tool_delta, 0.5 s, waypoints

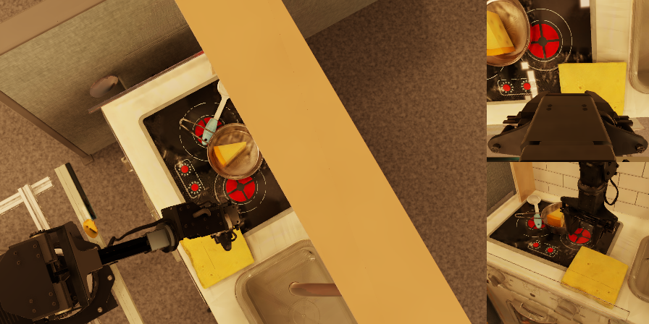R -41 1215 75, -2 100 5, 40 6 -91, 41. Camera 1296, 0 99 14, 100 0 0

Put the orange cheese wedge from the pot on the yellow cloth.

R570400514495499497499
